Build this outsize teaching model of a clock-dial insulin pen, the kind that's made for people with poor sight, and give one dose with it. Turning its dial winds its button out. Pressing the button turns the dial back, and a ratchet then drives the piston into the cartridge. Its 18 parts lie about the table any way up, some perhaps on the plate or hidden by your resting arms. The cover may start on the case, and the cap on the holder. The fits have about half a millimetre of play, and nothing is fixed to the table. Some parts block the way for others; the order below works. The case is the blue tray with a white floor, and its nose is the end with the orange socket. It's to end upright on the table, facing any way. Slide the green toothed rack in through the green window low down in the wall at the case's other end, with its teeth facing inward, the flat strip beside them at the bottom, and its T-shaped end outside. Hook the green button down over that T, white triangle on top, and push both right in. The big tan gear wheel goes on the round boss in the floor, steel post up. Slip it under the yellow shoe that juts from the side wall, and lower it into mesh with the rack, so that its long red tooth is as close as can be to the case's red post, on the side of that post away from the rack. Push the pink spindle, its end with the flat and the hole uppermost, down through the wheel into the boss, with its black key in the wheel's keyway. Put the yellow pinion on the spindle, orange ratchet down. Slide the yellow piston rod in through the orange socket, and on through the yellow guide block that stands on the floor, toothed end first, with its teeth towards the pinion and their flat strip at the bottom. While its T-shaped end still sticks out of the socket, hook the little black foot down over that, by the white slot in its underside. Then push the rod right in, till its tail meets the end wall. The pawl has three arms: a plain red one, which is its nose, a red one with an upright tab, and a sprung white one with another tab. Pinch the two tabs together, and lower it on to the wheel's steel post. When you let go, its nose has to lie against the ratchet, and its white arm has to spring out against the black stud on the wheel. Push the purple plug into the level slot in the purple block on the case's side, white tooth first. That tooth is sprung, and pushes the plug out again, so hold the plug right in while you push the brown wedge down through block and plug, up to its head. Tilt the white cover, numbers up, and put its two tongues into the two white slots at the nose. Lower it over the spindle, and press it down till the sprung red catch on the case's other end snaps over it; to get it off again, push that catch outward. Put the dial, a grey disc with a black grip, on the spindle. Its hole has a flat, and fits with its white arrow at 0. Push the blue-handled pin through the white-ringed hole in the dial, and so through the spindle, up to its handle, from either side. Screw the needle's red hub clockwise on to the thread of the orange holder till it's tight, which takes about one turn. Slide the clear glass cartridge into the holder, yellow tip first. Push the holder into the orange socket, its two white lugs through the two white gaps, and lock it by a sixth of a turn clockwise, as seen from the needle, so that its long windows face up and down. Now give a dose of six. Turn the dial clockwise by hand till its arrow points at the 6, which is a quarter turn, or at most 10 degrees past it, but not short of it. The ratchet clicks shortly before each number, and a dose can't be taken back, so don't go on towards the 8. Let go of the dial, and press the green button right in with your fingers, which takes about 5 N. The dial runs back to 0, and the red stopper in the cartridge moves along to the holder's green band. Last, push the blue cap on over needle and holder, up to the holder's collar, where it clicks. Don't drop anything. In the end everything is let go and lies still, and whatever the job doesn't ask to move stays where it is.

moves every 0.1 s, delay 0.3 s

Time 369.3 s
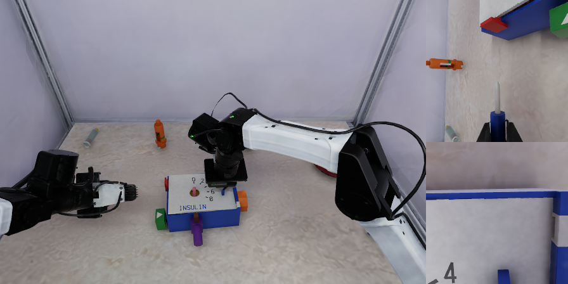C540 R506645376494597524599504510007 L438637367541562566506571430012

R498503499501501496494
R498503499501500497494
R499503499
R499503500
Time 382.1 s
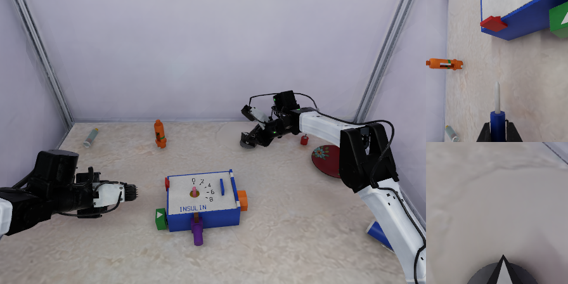C540 R531657445436565542554499584020 L438637367541562567507571430012

R500470499 L481499500
R500460499 L476498500
R493453490501503501500 L476500496
R485451480502507501500 L480503493498505501500
R479453469501511501500 L481505492497505501500
R478449478504509502500 L488506491497506501500
R476441485508511504500 L496506492497506501500
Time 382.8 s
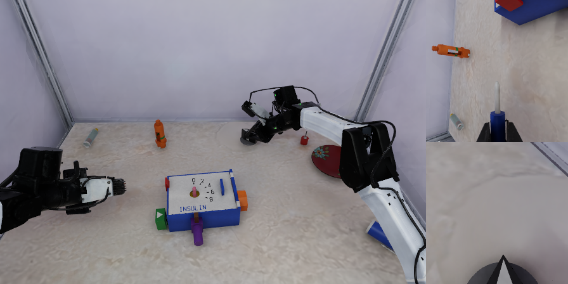C540 R532653443437566541555500583020 L430635370538560570510572432012

R481442487508514504500 L503505492498506500500
R485449479505517503500 L504504494498505500500
R490455486505514503500 L503503495498504500500
R484452484506514504500 L503504495498503500500
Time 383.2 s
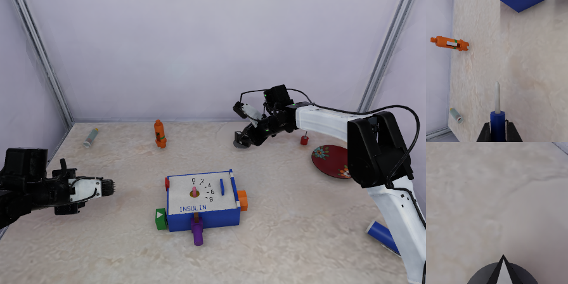C540 R524646433441568544560501580020 L425635369538561569509572431012

R484452482506515504500 L502503496498503500500
R485454475504517503500 L502502497
R487458482504514503500 L501502498
R485458480505515504500
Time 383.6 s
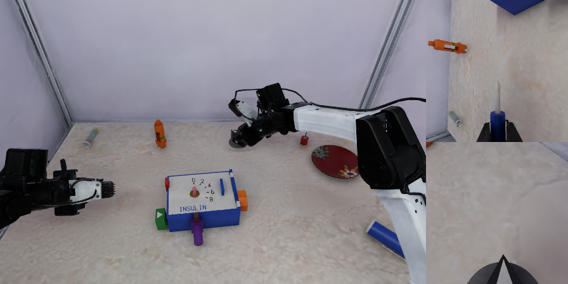C540 R519640425447568551569500572020 L425636368540562568507571430012

R487463478505517504500
R487468471503520503500
R489469478504516503500
R486468477504517504500
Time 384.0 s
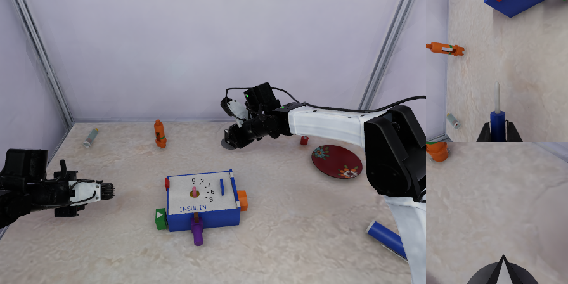C540 R513633417452567556576499565020 L426636367541563566506571429012

R490473475504519503500
R490477470503522502500
R494480476503518502500
R492480473502518502500
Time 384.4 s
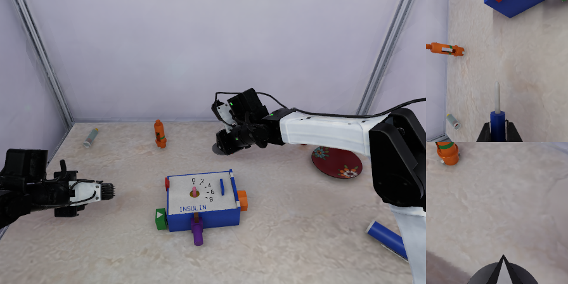C540 R506630408459567562583499556020 L426636367541563566506571429012

R494480473503519502500
R493480470503522502500
R495478477503518502500
R491476475503519503500
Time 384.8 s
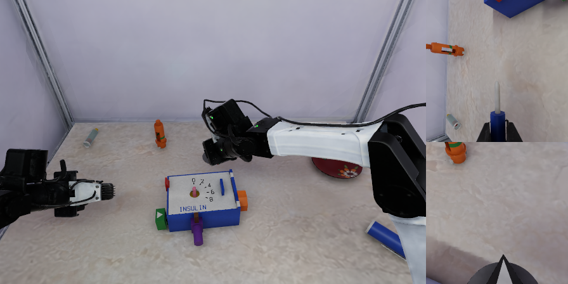C540 R499630398467567567589499545020 L426636367541563566506570429012

R490477477504520503500
R489481474504523502500
R493492479503519500500
R495503477501517498500
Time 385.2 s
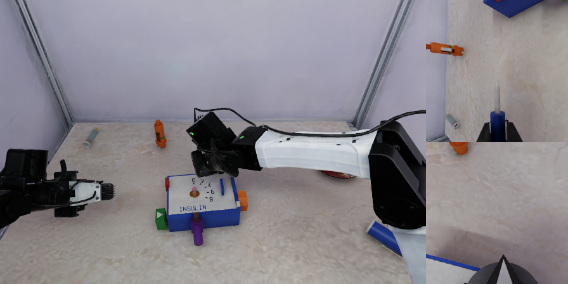C540 R494628387475567570594499534020 L426637367541563566506570429012

R502506482501517496500
R502502486502517497500
R501498488503515498500
R503497489502512497500
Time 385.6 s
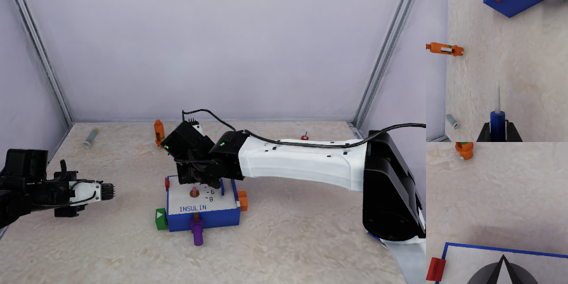C540 R488626378482566573598502522020 L426637367541563566506570429012

R507500494502510497500
R510502500503508497500
R511505503503506497500
R510507504503505496500
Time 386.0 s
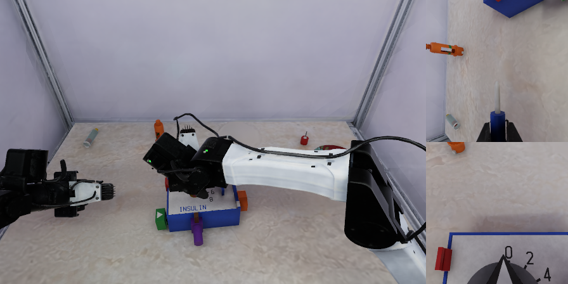C540 R485627374489566574599502513020 L426637367541563566506570429012

R509510503503504496500
R508510504504504497500
R508509504504504497500
R507505504504504497500
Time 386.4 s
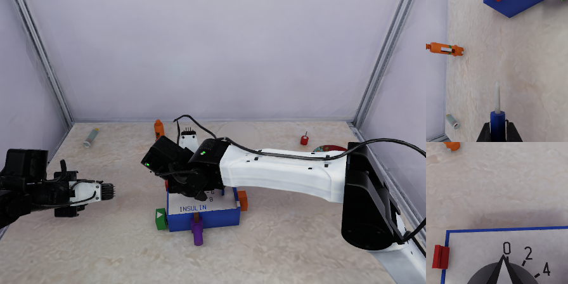C540 R485628373491567574599502510020 L426637367541563566506570429012

R506499505504504498500
R506498505504504498500
R506498504504504497500
R507498504504504497500
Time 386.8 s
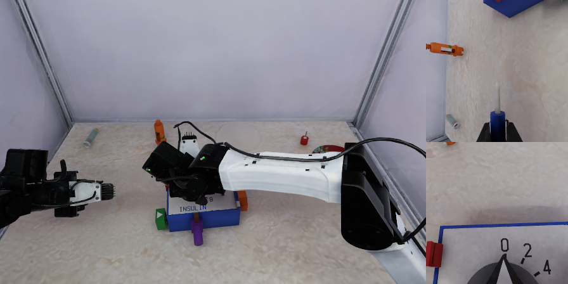C540 R486631373492567574600502510020 L426637367541563566506570429012

R506499503503503497500
R504500502502502498500
R503500501
hold
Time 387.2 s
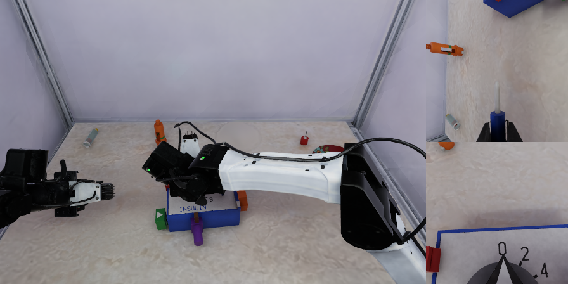C540 R486631374493565576600501508020 L426637367541563566506570429012

hold
hold
hold
hold
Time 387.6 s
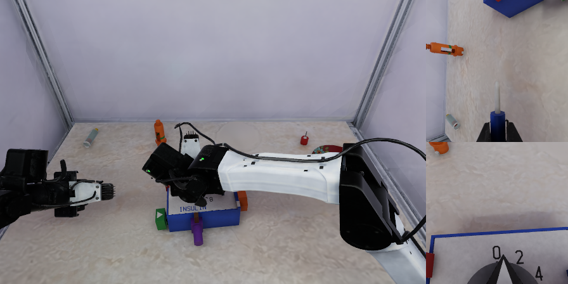C540 R487631374496564577600499506020 L426637367541563566506570429012

hold
R498502499
R497504498
R497504498
R497504498
R498502499
R498501499
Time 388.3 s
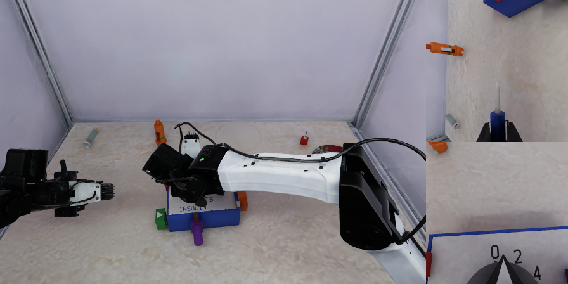C540 R488631374496564577600499506020 L426637367541563566506570429012

R498501499
R498501499
R498501499
hold
hold
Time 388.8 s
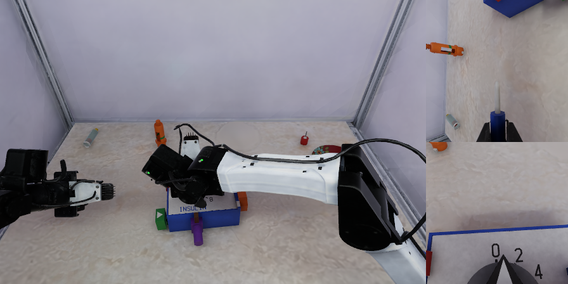C540 R487632374496564577600499506020 L426637367541563566506570429012

hold
hold
hold
R501502500
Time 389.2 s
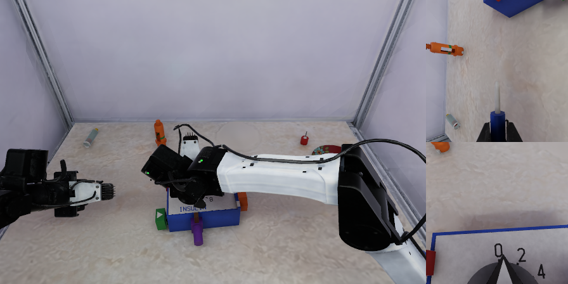C540 R487632374495564577600500506020 L426637367541563566506570429012

R501505500
R501508500
R501509500
R501508500
R500508500
R500510500
R500510500
R500508500
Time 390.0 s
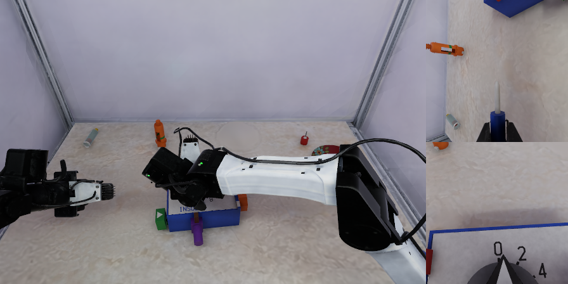C540 R487633374495564577600500506020 L426636367541563566506570429012

R500506500
R500505500
R501504500
R501503500
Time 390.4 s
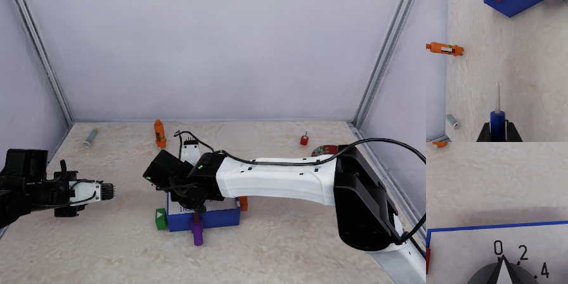C540 R487635374495564577600500506020 L426636367541563566506570429012

R500502500
hold
hold
hold
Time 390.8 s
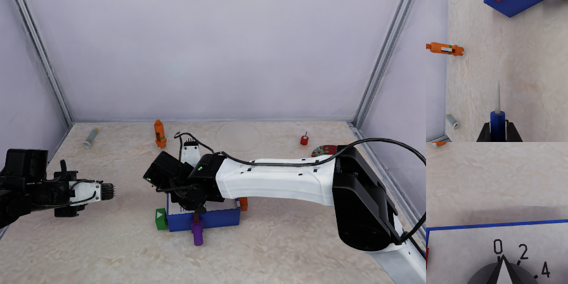C540 R487636374495564577600500506020 L426636367541563566506570429012

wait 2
R500503500
R500506500
R501509501
R501512501
R501514501
R501513501
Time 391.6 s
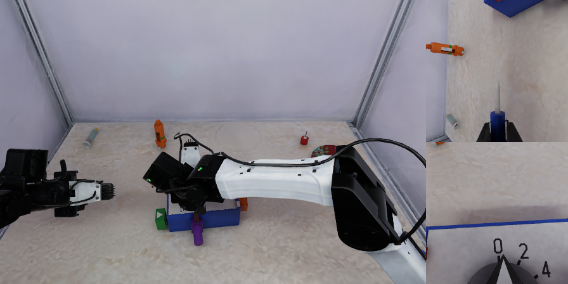C540 R487637374496564577600499506020 L426636367541563566506570429012

R501512501
R501509501
R501507501
R501505501
